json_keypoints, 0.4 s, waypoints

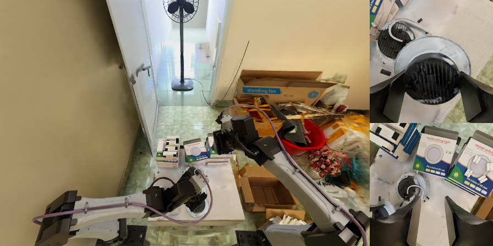R 318 -107 281, 62 47 -63, 53 -84 -11, 35. L 164 -9 141, 55 -60 -58, -78 -62 -9, 76. Camera -77 23 837, 69 3 -72, 4 -100 0
{"right": {"points": [243.7, -163.1, 357.1, 303.4, -83.8, 284.3, 332.4, -130.3, 278.2]}, "left": {"points": [98.1, 63.5, 210.4, 126.8, -38.7, 136.7, 201.7, 21.2, 145.7]}}

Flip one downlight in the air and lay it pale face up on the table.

{"right": {"points": [207.7, -127.0, 392.2, 198.3, -36.1, 309.6, 244.5, -62.1, 294.2]}, "left": {"points": [123.6, 76.9, 214.3, 197.5, -25.6, 205.2, 244.8, 40.2, 212.1]}}
